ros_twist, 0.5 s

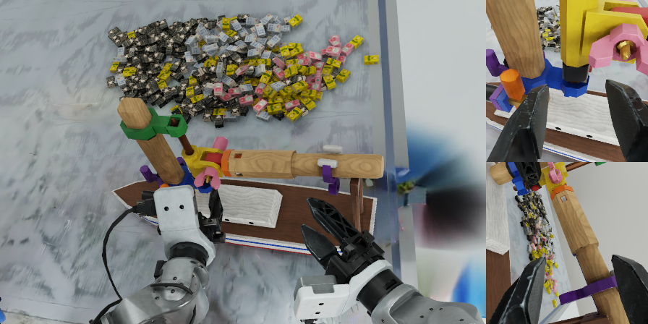R 280 -124 168, 72 69 3, 21 -26 94, 49. L 333 43 129, 95 13 -27, 14 -99 0, 41. Camera 0 -198 717, 53 25 -81, 14 -97 -21

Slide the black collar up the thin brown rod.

right_twist: {linear: {x: 0.000, y: 0.000, z: 0.001}, angular: {x: 0.00, y: 0.00, z: 0.00}}
right_gripper: {position: 0.050}
left_twist: {linear: {x: 0.011, y: 0.002, z: -0.003}, angular: {x: 0.00, y: 0.00, z: 0.00}}
left_gripper: {position: 0.040}
